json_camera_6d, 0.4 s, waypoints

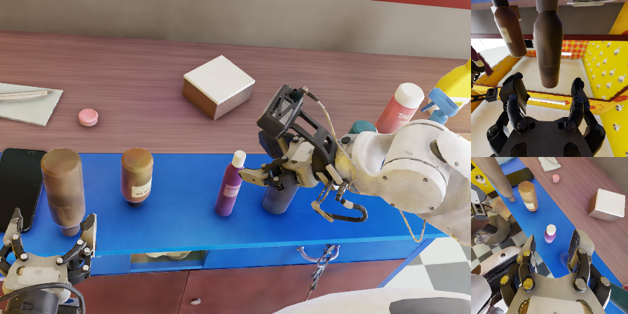R 28 2 726, -81 -4 58, 45 -68 58, 67. L -246 83 644, 0 -79 62, -98 -12 -16, 87. Camera 1588, 19 -63 -75
{"right": {"position": [0.028, 0.002, 0.726], "rotation": [-0.374, -0.729, -0.573, 0.446, -0.683, 0.578], "gripper": 0.067}, "left": {"position": [-0.246, 0.083, 0.644], "rotation": [-0.201, 0.606, 0.769, -0.980, -0.123, -0.158], "gripper": 0.087}}

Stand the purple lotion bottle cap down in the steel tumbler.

{"right": {"position": [0.021, 0.063, 0.740], "rotation": [-0.071, -0.777, -0.625, 0.728, -0.469, 0.501], "gripper": 0.067}, "left": {"position": [-0.246, 0.084, 0.644], "rotation": [-0.203, 0.608, 0.768, -0.979, -0.123, -0.161], "gripper": 0.088}}
